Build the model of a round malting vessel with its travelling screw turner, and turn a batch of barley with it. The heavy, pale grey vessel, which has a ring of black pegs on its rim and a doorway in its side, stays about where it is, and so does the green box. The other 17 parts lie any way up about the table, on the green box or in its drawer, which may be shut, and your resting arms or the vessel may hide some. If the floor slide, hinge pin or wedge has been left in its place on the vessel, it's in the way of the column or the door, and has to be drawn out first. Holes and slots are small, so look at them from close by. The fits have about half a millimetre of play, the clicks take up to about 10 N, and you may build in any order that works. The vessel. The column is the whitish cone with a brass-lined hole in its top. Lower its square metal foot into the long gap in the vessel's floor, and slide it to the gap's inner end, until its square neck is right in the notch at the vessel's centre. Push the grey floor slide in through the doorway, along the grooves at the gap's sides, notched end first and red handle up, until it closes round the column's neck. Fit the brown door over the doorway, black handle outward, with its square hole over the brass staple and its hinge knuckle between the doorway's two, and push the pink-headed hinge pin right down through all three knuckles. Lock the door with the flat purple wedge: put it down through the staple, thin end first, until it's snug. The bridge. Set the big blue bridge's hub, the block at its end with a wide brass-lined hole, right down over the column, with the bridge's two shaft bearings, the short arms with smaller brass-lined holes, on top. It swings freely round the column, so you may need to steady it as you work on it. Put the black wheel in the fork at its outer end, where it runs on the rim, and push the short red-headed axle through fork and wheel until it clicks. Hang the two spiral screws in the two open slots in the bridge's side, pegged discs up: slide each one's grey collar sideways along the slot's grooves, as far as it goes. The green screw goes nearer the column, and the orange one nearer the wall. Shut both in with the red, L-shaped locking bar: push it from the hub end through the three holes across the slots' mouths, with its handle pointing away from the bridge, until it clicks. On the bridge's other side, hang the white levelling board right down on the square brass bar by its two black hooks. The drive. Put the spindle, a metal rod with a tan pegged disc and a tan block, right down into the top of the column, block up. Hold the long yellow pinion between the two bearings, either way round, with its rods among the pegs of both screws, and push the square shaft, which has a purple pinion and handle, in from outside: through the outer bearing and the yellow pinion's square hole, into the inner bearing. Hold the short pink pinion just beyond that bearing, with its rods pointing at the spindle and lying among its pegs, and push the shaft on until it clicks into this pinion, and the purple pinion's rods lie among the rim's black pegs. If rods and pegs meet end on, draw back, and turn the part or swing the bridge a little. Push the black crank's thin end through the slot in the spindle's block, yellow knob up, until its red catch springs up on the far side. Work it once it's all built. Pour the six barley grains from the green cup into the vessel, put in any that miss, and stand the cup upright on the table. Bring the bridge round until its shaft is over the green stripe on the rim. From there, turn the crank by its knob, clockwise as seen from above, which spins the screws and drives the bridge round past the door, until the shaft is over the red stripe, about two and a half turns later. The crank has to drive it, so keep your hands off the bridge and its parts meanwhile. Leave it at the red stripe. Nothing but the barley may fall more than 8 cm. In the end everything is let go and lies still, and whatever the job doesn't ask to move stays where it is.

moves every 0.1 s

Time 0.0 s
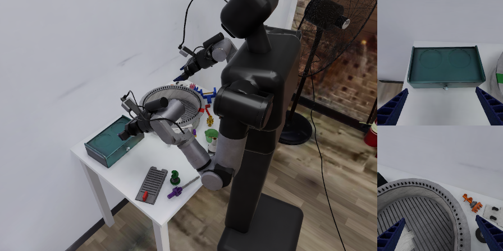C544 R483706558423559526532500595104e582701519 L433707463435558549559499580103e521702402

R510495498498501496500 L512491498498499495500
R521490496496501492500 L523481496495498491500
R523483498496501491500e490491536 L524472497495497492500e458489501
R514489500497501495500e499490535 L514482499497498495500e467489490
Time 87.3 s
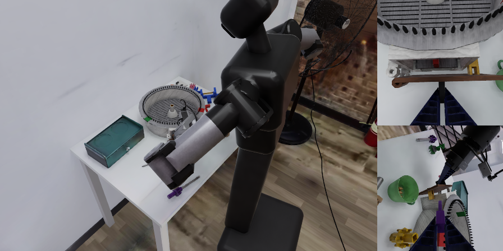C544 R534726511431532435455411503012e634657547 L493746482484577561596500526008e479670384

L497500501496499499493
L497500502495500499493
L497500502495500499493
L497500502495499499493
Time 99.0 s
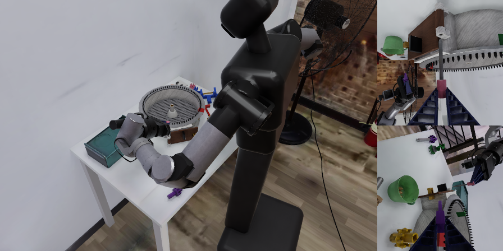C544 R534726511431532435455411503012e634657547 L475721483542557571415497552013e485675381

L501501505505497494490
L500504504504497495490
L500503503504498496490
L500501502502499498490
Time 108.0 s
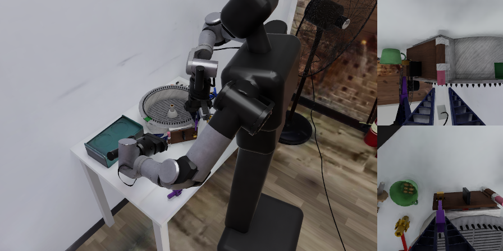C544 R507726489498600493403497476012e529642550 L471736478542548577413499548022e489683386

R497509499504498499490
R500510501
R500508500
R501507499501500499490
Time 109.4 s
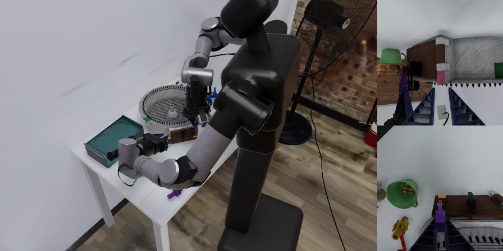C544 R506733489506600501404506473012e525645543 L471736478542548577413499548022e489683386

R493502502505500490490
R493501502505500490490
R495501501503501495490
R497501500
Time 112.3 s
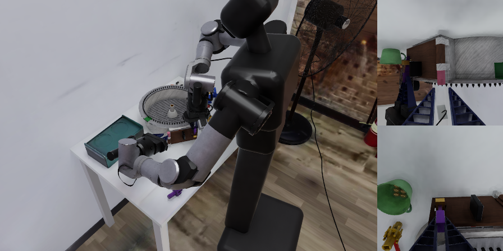C544 R505740490499600502404500473012e526649544 L471736478542548577413499548022e489683386

R501506500
R501506500
R501507501
R501506501
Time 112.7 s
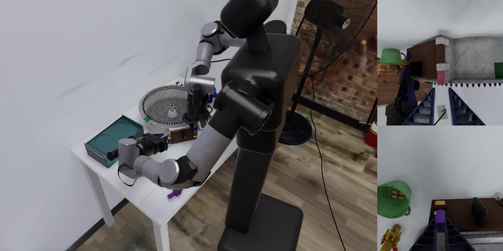C544 R505742490499600502404500473012e526650544 L471736478542548577413499548022e489683386

R501506501
R501507501
R501506500
R501506500
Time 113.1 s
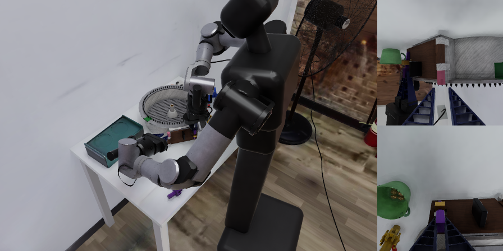C544 R505743490499600502404500473012e526651544 L471736478542548577413499548022e489683386

R501506501
R501505501
R501505500
R501505500
R501505501
R501505501
R501505500
R501505501
R501504501
R501504500
R501504500
R501504501
R501502500
R500501499
R500501500500500500514
R500501500500500500509
R501501500500500500506
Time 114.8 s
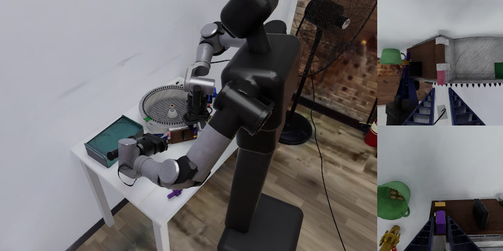C544 R505743490500600502404500473021e526651543 L471736478542548577413499548022e489683386

R500500499
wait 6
R500492500 L495501499499505507500
R500484500 L490502498497510513500
R498479501 L486502497496512515500
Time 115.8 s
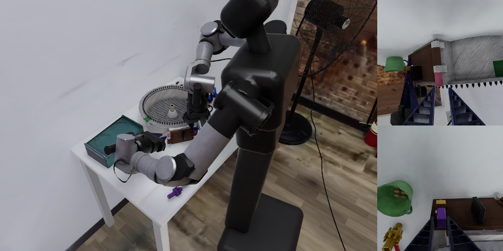C544 R506740490500600502404500473021e526649544 L469737478543555572418490557022e486681388

R499479501 L486503497496512515500
R499488501 L486504497496511516500
R498496501 L486503497496511516500
L487502497496512515500
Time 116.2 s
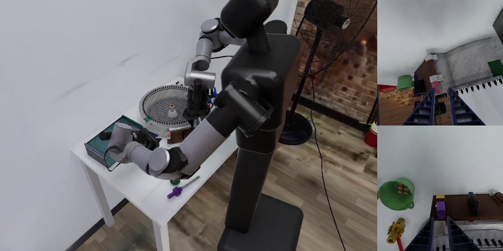C544 R506736490500600502404500473021e526647544 L463738477540568562433476570022e481676391

L487502497496512515500
L486503496496511516505
L486502497496511516505
L486502498497512516500
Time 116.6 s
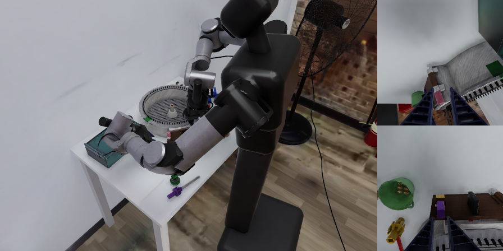C544 R506736490500600502404500473021e526646544 L458740476533579551453467582026e477672393

L487502498497512516500
L487502497496511515500
L486502497496512515500
L486502497496512516500
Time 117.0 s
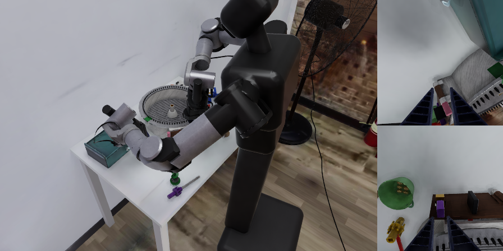C544 R505736490500600502404500473021e526646544 L453741475524587543473463589026e475670395

L486502497496511516500
L487502498497512515505
L487502498497512515505
L486502497496511516500
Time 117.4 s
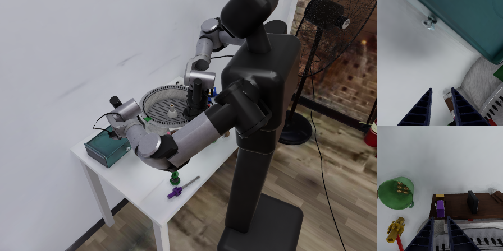C544 R505736490500600502404500473021e526646544 L446742474508593535500465593031e473668395

L486501498496512516500
L487501498496512515500e501501499
L487502498497512515500e502503498
L489502498497512515500
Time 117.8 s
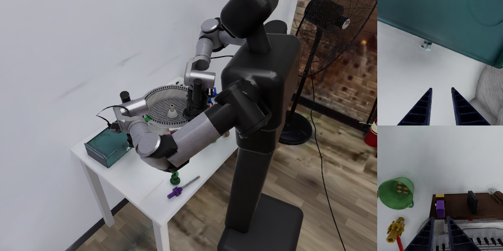C544 R505736490500600502404500473021e526646544 L441743473491595531524472593031e473667394

L488502497496511515500
L488502497496511515500
L488502498497512515500
L489503498497511514500
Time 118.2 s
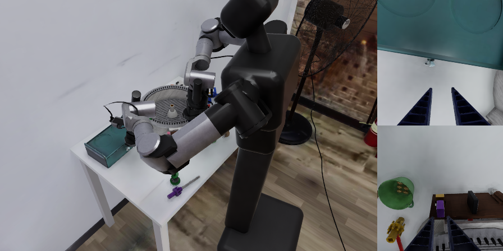C544 R505736490500600502404500473021e526646544 L435743472475592529544484588031e473667393

L491503497497509512500
L493502498497507509500
L496501498498504505500
L497501499499504504506
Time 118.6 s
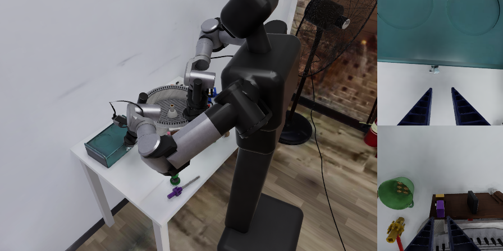C544 R505736490500600502404500473021e526646544 L432744472467590529553492584032e474667392

L494501498499505506506
L494502497498505507500
L495501498498505507500
L496501498499504505500
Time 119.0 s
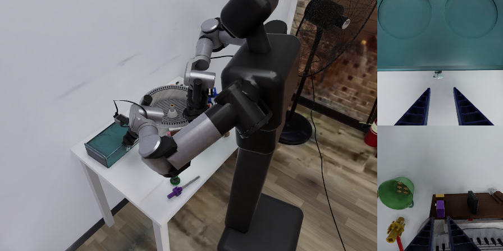C544 R505736490500600502404500473021e526646544 L430744472461587530559499581036e474667391

L498501498499502502500
hold
hold
hold
L495507502
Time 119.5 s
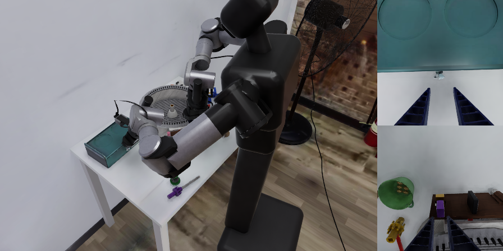C544 R505736490500600502404500473021e526646544 L430745471460587530560500580036e475668391

L492513504
L494512503
L494509502
L495508503
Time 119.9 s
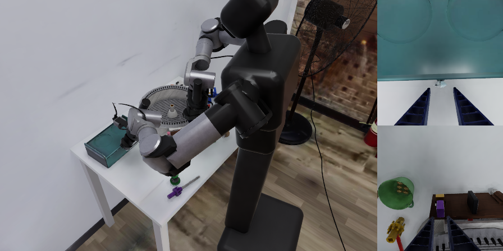C544 R505736490500600502404500473021e526646544 L427749473460587530560500580036e475669393

L496507503
L497506502
L496505502
L497505502
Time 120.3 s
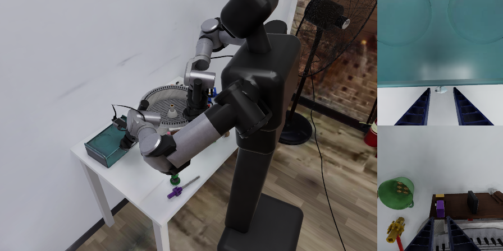C544 R505736490500600502404500473021e526646544 L426752473460587530560500580036e475670395

L497505502
L497505502
L498503502
hold
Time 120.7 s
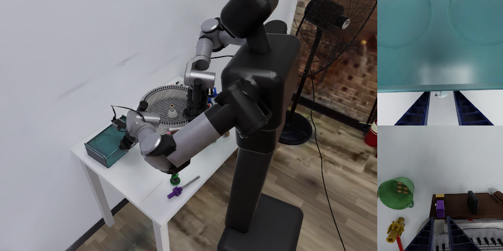C544 R505736490500600502404500473021e526646544 L425753474460587530560500580036e475671396

hold
L500500500500500501464
L500500500500500501464
L501500501500500500479
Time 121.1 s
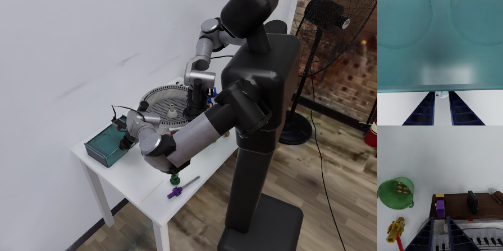C544 R505736490500600502404500473021e526646544 L425753474459586530560501580022e475671396

L501500501500500500479
L501500501500500500479
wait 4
L509500493
L519500486
L522500482
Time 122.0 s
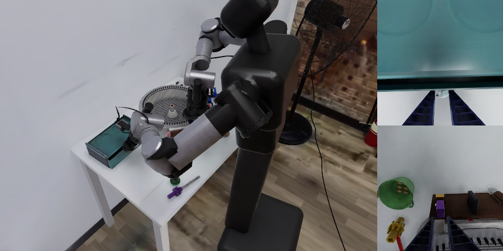C544 R505736490500600502404500473021e526646544 L430753471460586530560500580022e477671392

L522501482
L522501482
L522501481
L522501481
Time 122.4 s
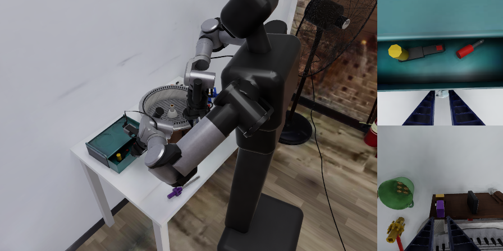C544 R505736490500600502404500473021e526646544 L438753465459586530560500580022e479671385

L520501483
L514501487e510503487
L511501489e510503489
L510501490
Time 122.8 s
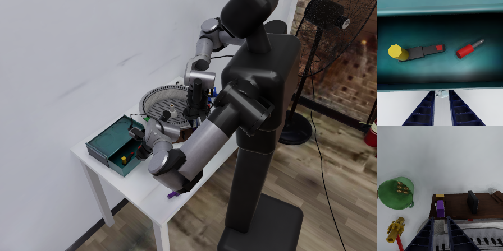C544 R505736490500600502404500473021e526646544 L445753460459586530560500580022e483672379

L509501490
L508501492
L506501493
L503501494
